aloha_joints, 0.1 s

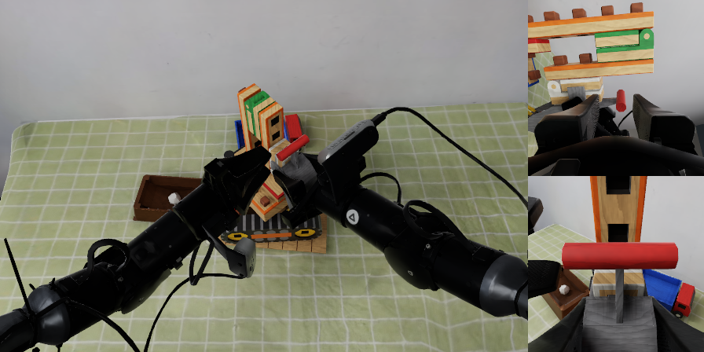R joints 39 83 -43 -2 -18 5, 333 -15 230, 71 63 -33, 67 -75 1, 41. L joints -35 77 -33 12 -42 84, 306 28 280, 71 -70 -2, -4 -6 100, 35. Camera 13 -3 711, 54 5 -84, 1 -100 -5
[-0.605, 1.351, -0.571, 0.216, -0.731, 1.461, 0.35, 0.679, 1.456, -0.750, -0.039, -0.313, 0.088, 0.41]

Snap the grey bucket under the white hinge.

[-0.631, 1.369, -0.581, 0.204, -0.737, 1.500, 0.34, 0.679, 1.456, -0.750, -0.039, -0.313, 0.088, 0.34]
